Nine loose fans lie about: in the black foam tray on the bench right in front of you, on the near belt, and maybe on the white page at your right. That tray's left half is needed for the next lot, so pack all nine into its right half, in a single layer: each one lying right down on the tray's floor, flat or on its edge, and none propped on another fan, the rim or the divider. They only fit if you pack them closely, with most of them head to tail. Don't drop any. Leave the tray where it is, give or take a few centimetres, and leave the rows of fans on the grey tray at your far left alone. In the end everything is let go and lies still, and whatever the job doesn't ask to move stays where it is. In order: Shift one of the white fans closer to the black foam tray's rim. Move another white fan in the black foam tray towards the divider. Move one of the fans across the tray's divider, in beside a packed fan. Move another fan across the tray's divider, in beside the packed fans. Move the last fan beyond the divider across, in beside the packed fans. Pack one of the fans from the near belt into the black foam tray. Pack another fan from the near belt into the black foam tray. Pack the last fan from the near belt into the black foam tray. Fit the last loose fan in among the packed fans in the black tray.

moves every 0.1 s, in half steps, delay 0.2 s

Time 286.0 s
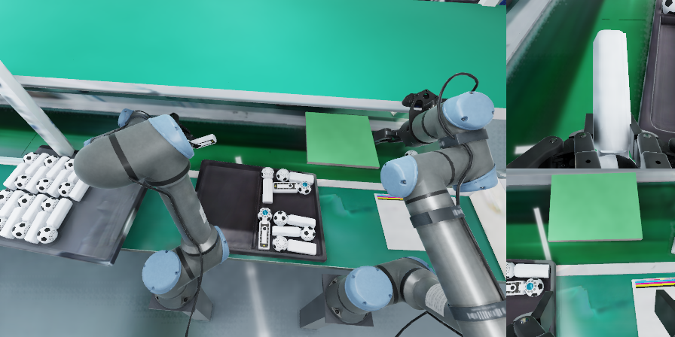C555 R609655390503587548600501492087 L443728447575563519516511402030

L556428412518502465490
L554430412518502465490
L534456445511502478490
L513478479506502490490
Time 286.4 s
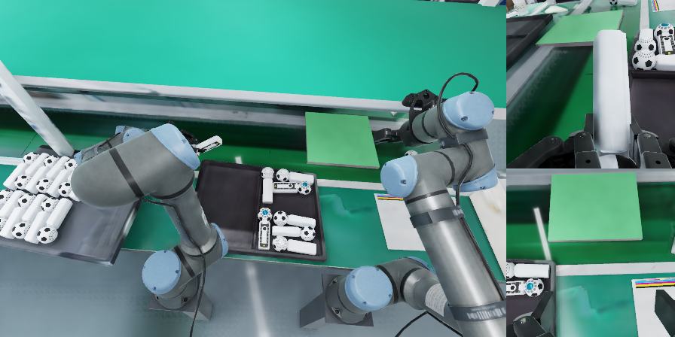C555 R609655390503587548600501492087 L453715431588542522517517403030

L498498502
hold
hold
hold
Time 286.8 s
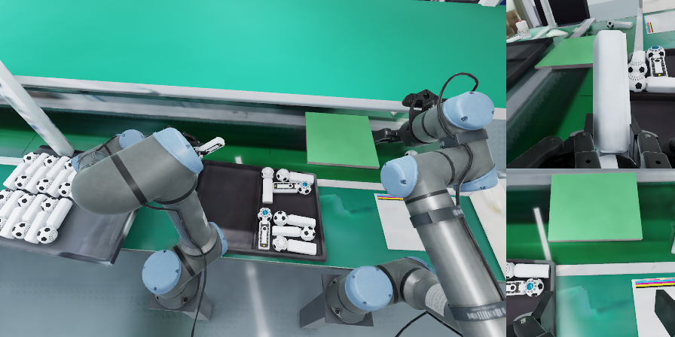C555 R609655390503587548600501492087 L456711426591534523517520403030

L504500498500502502490
L523506489504512506490
L547516476509528512490
L572524463517546519490
L588534450521560523490
L601540436527572527490
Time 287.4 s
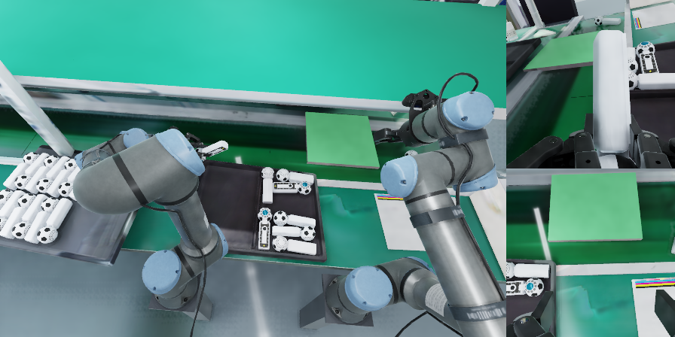C555 R609655390503587548600501492087 L461713424591538515505524403030

L605546425531584527490
L604548418535596528490
L598550414537606526490
L590550416541612526490
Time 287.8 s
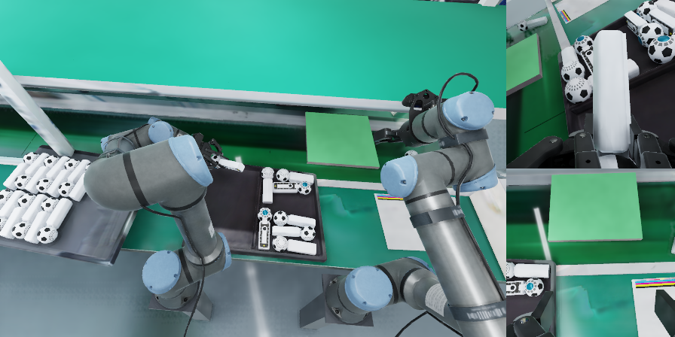C555 R609655390503587548600501492087 L479720412582554481457536417030

L582548420541618522490
L573542429541622520490
L569536439537626516490
L568528451537626516490
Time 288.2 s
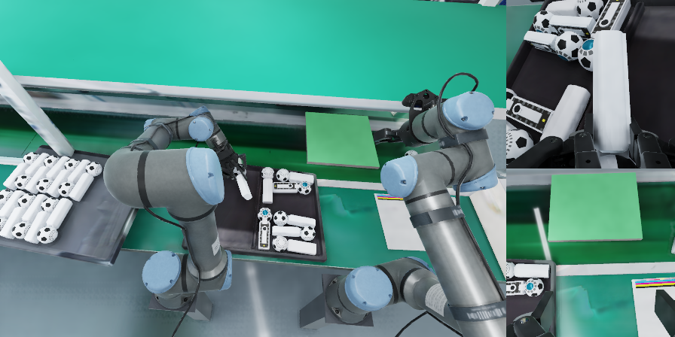C555 R609655390503587548600501492087 L497730395540576448409539488030

L572520461533624513490
L575510469531620513490
L579500477527614513490
L583492482525606513490
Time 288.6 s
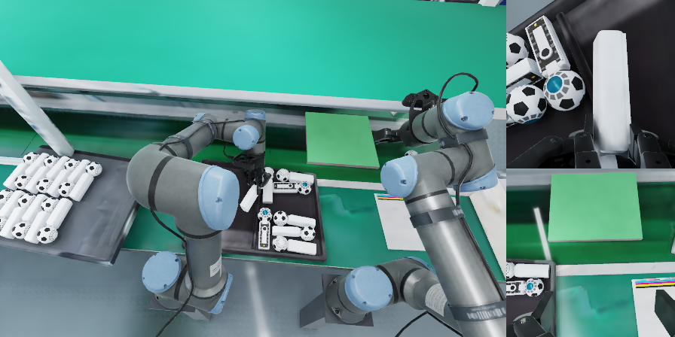C555 R609655390503587548600501492087 L510734387491589455427525564030

L585486482521598513490
L583482482519586513490
L577480481516574511490
L567480483514558509490
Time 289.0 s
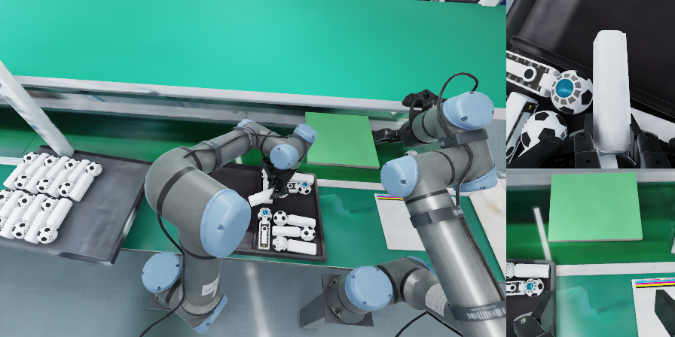C555 R609655390503587548600501492087 L525732384463591484479509597030

L553484484510544506490
L532490491506526504490
L514496497502512502490
hold
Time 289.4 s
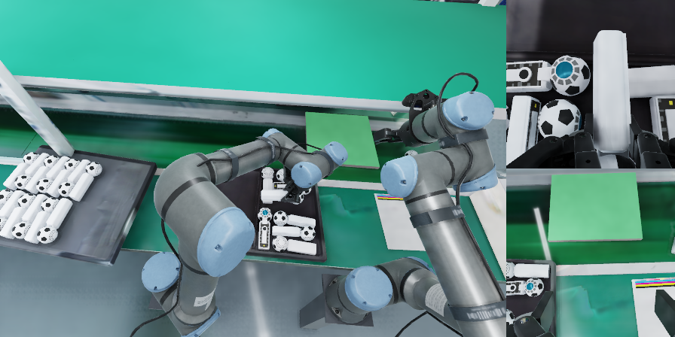C555 R609655390503587548600501492087 L534729382457590501507502600030

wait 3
L510504494
L520508491
L529510489
L529510489502500498490
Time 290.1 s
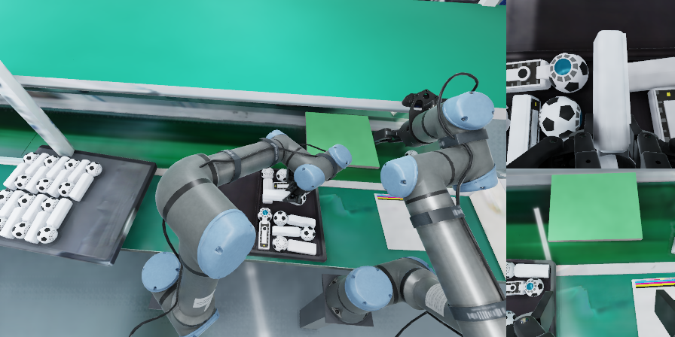C555 R609655390503587548600501492087 L537729381456590503511501599030

L529510489
L529510489
L529512489
L527514489500500498490
